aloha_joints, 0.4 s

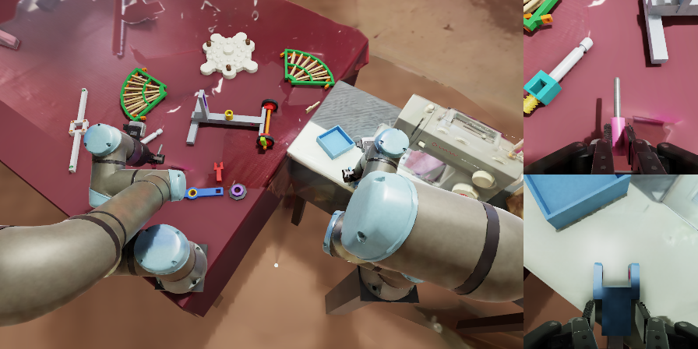R joints 70 -106 159 -153 -86 157, 293 -247 18, 17 0 -99, 6 -100 1, 46. L joints 91 -108 155 -160 -93 -173, 323 424 77, 37 -4 -93, -12 -99 0, 15. Camera -198 44 975, 47 3 -88, 3 -100 -1
[1.580, -1.881, 2.712, -2.788, -1.616, -3.011, 0.18, 1.220, -1.845, 2.776, -2.666, -1.507, 2.738, 0.52]

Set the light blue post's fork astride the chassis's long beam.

[1.580, -1.881, 2.712, -2.788, -1.616, -3.011, 0.00, 1.219, -1.838, 2.778, -2.673, -1.507, 2.738, 0.06]
